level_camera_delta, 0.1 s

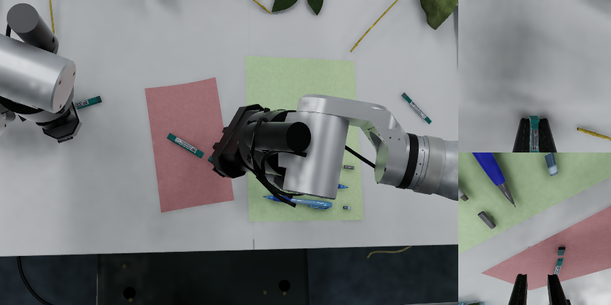R 146 810 141, -28 95 16, -48 0 -88, 22. L -114 846 190, 9 100 3, -35 1 94, 8. Camera 860, 18 97 14, 98 -19 0

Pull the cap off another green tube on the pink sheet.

R500500500500500500501 L501499500500500500492
